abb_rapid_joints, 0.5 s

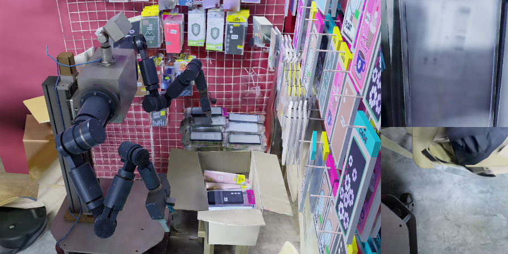R joints 120 -67 61 133 34 -128 -130, 306 -438 857, 29 0 -96, -3 -100 -1, 92. L joints -109 -117 118 -115 31 129 -19, 419 296 856, 26 2 -97, 11 -99 1, 92. Camera 493 -1502 2016, -8 82 -56, 100 10 0
T_ROB_R: MoveAbsJ [119.9,-66.6,61.2,132.8,34.2,-128.0,-129.7], vmax, fine, tool0;
T_ROB_R: g_MoveTo 91.7;
T_ROB_L: MoveAbsJ [-109.0,-117.5,118.2,-115.3,30.6,129.4,-18.6], vmax, fine, tool0;
T_ROB_L: g_MoveTo 92.0;

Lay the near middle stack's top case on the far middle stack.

T_ROB_L: MoveAbsJ [-107.6,-116.7,118.1,-114.7,30.0,127.4,-19.0], vmax, fine, tool0;
T_ROB_L: g_MoveTo 91.0;
